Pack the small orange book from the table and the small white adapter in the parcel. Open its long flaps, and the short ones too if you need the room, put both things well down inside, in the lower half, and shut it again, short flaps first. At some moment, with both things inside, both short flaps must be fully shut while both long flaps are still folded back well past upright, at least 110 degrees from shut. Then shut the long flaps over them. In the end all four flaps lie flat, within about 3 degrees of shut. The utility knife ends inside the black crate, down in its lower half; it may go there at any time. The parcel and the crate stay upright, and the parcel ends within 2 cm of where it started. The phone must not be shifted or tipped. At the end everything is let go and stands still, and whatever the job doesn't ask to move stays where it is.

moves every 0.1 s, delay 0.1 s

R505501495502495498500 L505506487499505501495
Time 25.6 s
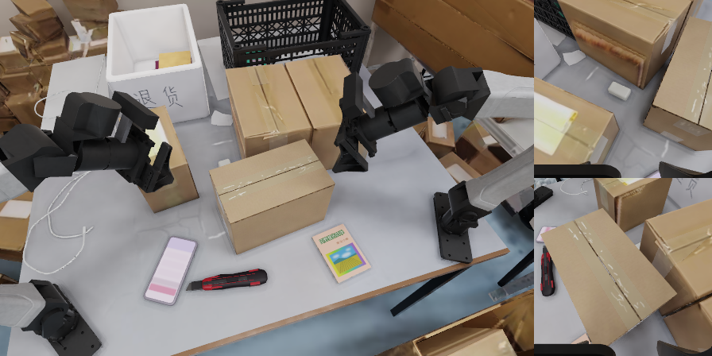C555 R536635360428568515518498598074 L444635352547568556575503434074

R509502489504490495500 L510512474499510501495
R512503486505486494500 L512517467498513501500
R514502485506483494500 L512527462497515503496
R515502485506481494500 L513534462496517505494
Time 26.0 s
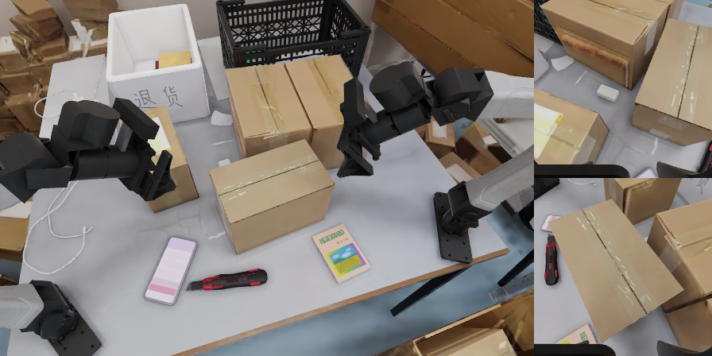C555 R540636357431571510509494599074 L448635344554566552568502427065

R514501486506482495500 L511534465496516505500
R513503487506481495493 L510535466497516505496
R515504487506480494493 L511535465497517504494
R515505488506481494500 L509534467497516504500
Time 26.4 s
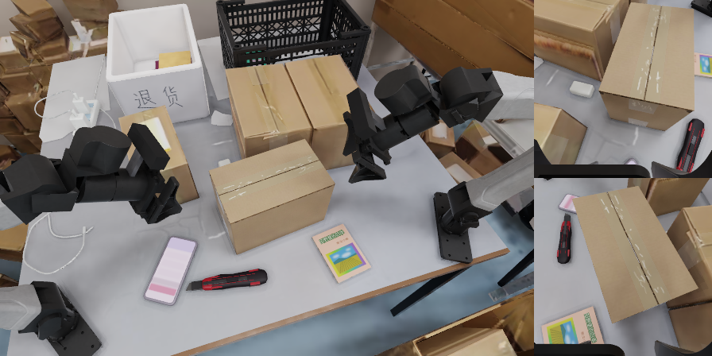C555 R544637353434575504494490599067 L453641335560567543557502418056

R514506489506481495500 L507537466497516505500
R514508489506480495495 L507539465497517505500
R514510490506481495500 L505538466497516505500
R514514490506481493500 L503540466497517505500
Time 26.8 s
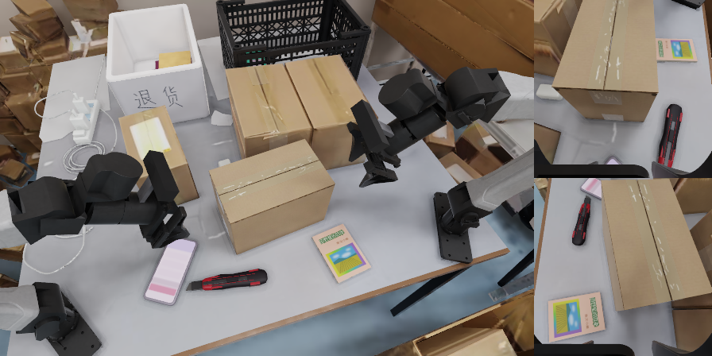C555 R548638350437578496475485595061 L458649323566568531541502409058

R515519490507480492500 L502541464497518505500
R515521490506482492500 L500538466497516505500
R515524490508480491495 L499539465497518505500
R516527489509479490495 L499540464498519505500
